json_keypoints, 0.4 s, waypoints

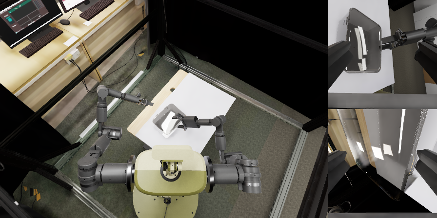R 422 -61 116, 27 72 -64, -48 -48 -73, 78. L 483 121 277, -2 -86 -51, -43 -46 78, 78. Camera -118 39 1387, 46 -1 -89, 1 -100 1
{"right": {"points": [389.9, -147.4, 193.5, 445.4, -38.0, 151.9, 398.4, -84.8, 80.4]}, "left": {"points": [485.9, 224.4, 338.8, 462.5, 99.2, 315.2, 504.4, 143.7, 239.2]}}

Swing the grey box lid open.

{"right": {"points": [391.1, -144.6, 213.6, 445.7, -34.9, 171.6, 399.2, -82.5, 100.3]}, "left": {"points": [485.9, 224.4, 338.7, 462.5, 99.2, 315.1, 504.3, 143.7, 239.0]}}
